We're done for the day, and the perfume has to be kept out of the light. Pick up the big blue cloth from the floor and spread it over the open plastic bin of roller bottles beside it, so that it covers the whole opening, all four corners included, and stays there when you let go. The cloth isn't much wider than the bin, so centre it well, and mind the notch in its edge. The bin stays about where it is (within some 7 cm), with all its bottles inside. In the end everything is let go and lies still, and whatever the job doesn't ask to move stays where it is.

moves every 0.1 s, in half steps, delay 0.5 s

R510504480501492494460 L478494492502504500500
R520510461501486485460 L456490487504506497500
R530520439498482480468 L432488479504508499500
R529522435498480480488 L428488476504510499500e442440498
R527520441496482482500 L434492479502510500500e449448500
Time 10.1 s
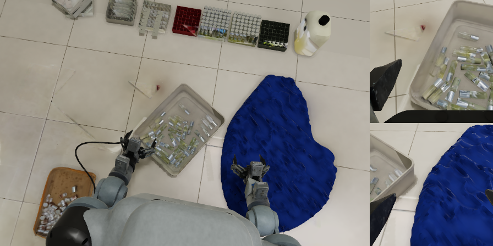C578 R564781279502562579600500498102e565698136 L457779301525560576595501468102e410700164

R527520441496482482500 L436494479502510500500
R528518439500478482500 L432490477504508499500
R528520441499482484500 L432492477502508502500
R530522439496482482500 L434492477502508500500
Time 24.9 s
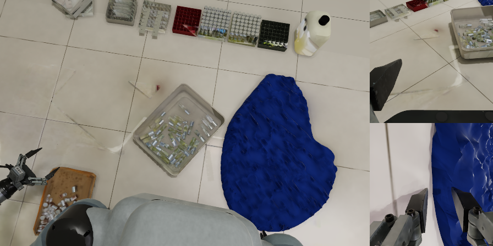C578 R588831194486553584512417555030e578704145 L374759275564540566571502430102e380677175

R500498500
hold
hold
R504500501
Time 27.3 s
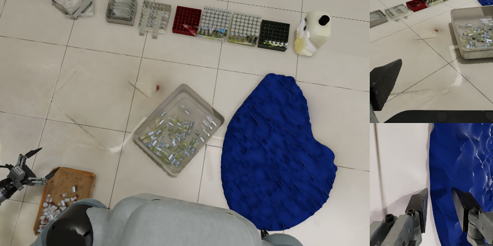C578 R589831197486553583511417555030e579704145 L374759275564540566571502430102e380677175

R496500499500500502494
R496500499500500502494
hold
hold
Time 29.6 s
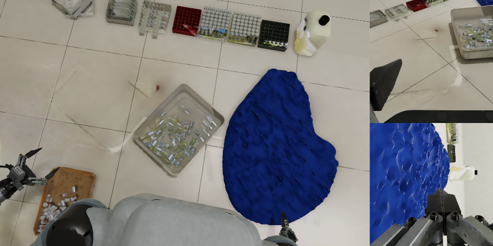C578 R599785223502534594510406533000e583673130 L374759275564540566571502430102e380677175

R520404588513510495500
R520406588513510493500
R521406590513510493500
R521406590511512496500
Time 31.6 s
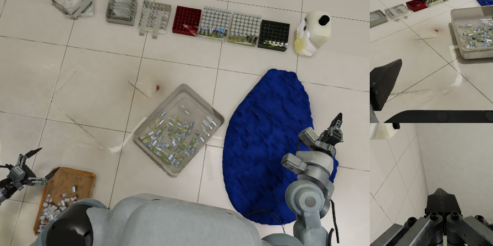C578 R621702304555518582507402517000e592703153 L374759275564540566571502430102e380677175

hold
hold
hold
R502506502e502498500
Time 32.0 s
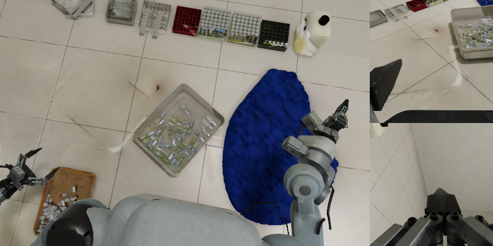C578 R621695311558517579509401515000e590716168 L374759275564540566571502430102e380677175

R501520506495498497500e503496495
R499542513493494495500e504492489
R495566517488490492500e504486481
R492594518484486491500e505480476
R487616515484482491500e506476470
R479640508482480492500e508472468
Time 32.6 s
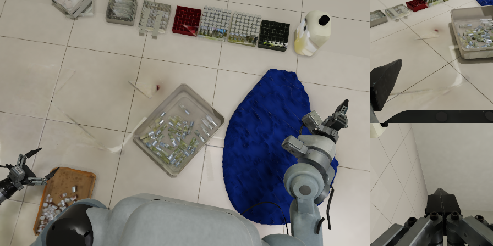C578 R621696311558517579509401515000e589717168 L374759275564540566571502430102e380677175

R473664498478478494500e510470467
R464680483479474496500e511466467
R457692460479472498500e511462463
R450704435478470501500e513458463
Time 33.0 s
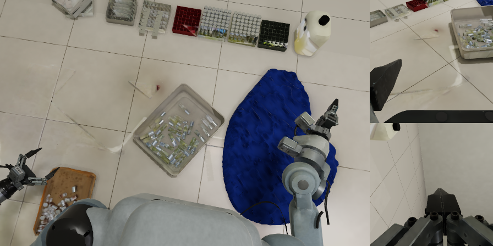C578 R619708315553519583501402522000e590714165 L374759275564540566571502430102e380677175

R444708408478470505500e513456467
R442702381480472510500e513454467
R443694353479474515500e514454468
R446674329481478516500e514452470
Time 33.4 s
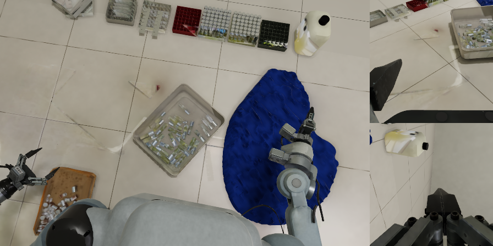C578 R612739315538527588492406532000e592708158 L374759275564540566571502430102e380677175

R452654310481480518500e515452472
R459630296482484520500e513452475
R474602289484488522500e514452479
R482578289484492522500e515454483
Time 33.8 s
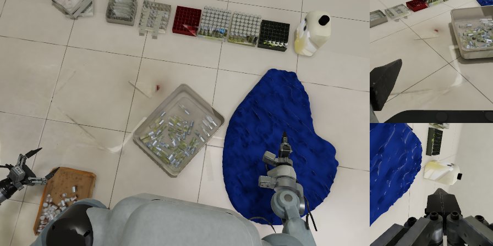C578 R599776297517539591488409541000e594699152 L374759275564540566571502430102e380677175

R494556295485496517500e513456485
R503532309487498517500e512460487
R510516324489500515500e510464490
R519504345490502512500e511468492
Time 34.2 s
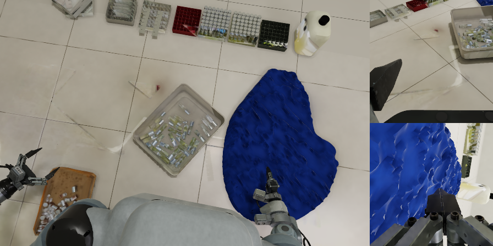C578 R589803261498548588495412548000e597690147 L374759275564540566571502430102e380677175

R518496370490504510500e509472494
R519492396491504508500e507476496
R515490425495502505500e505484497
R511494455e504492499
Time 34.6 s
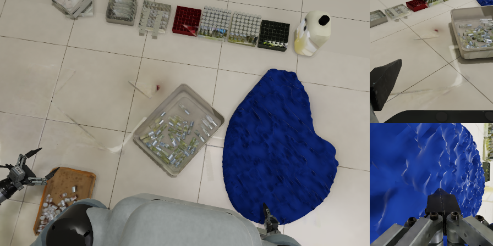C578 R587812224489553584506416554000e599682144 L374759275564540566571502430102e380677175

R507498482e502496500
R501498496
hold
hold
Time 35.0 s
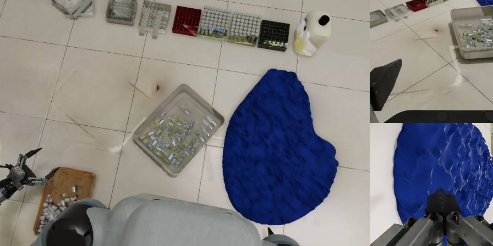C578 R590810199486557581513420558000e601677143 L374759275564540566571502430102e380677175

hold
hold
R495524507500500500530
R490550512500502500530
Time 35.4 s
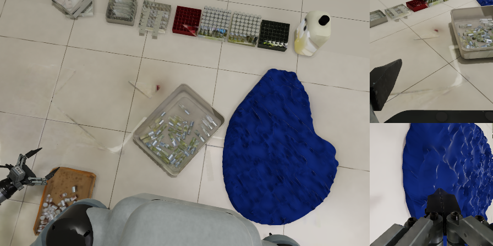C578 R591810196486557581513420559000e601677143 L374759275564540566571502430102e380677175

R493570514500502500524
R500570508500500500507
R507548505
R509540504
R505540503
R503530505
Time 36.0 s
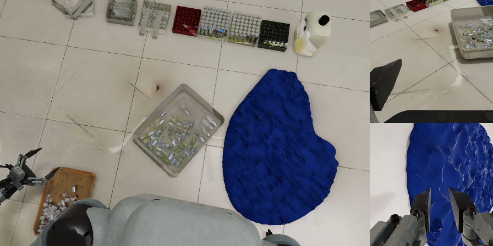C578 R589816198487557581514420558026e598682143 L374759275564540566571502430102e380677175

R503522504
R503520504
R502516508
R504512507
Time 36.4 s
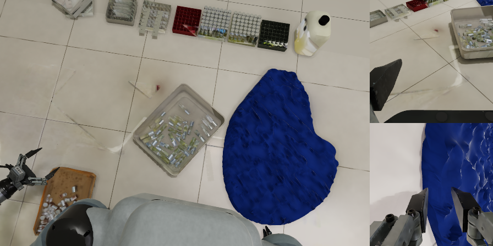C578 R590826200486557581514420558029e594692146 L374759275564540566571502430102e380677175

R502506508
R500504510
R501502512
R503500516
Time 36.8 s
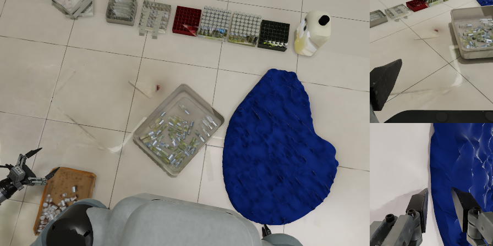C578 R590830201487557581514420558029e592697148 L374759275564540566571502430102e380677175

R503500514500500500494
R502502510500500500494
R502502508502500500488
R503504505502500500491
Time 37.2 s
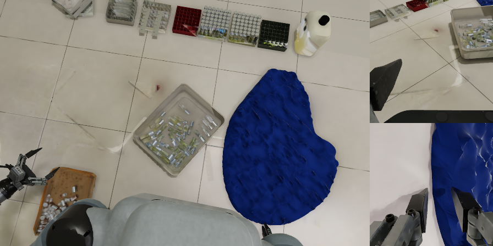C578 R591831202487557581514420559029e592698149 L374759275564540566571502430102e380677175

R501506504500500500488
R498506500500500500492
R498504502500500500485
R500502502500500500489
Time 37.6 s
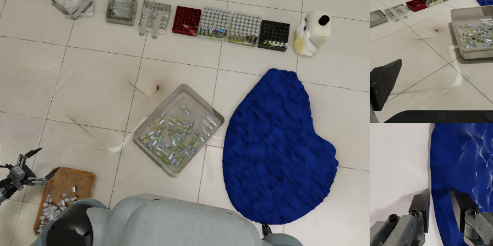C578 R591832204487557581513420559022e592698149 L374759275564540566571502430102e380677175

R500502502500500500490
R500502502500500500490
R500500502500500500490
hold
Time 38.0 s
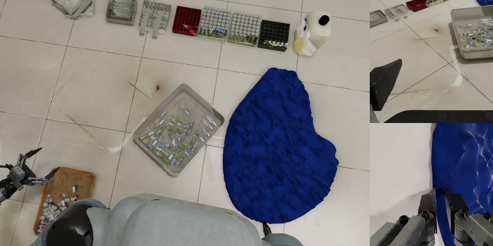C578 R591832204487557581513420558011e592699149 L374759275564540566571502430102e380677175

R501484506
R502468510502502500491
R504442518508504498491
R505426523508504498491
R509402533509506496491
R511386541511506496491
R506380550512508498491
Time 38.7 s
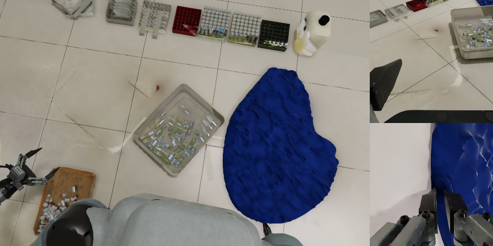C578 R591831205487557581513420559011e593697149 L374759275564540566571502430102e380677175

R510384555511510496491
R511388563511512496491
R512392567509512496491
R515394572507514494491
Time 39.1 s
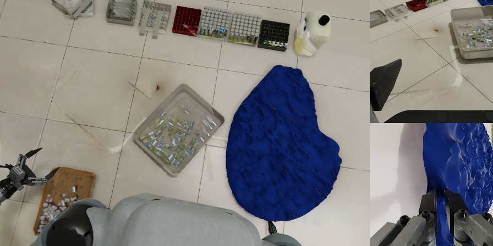C578 R594816209491554584513417554010e598685145 L374759275564540566571502430102e380677175

R516396578507514494491
R515400583507516494491
R518402584505516495491
R516402585505518495491
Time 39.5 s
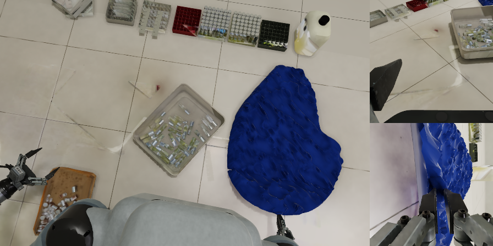C578 R598794219500548588513413548010e605668143 L374759275564540566571502430102e380677175

R516402587505518495491
R516404587503520495491
R517404588503522493491
R515402591503524493491
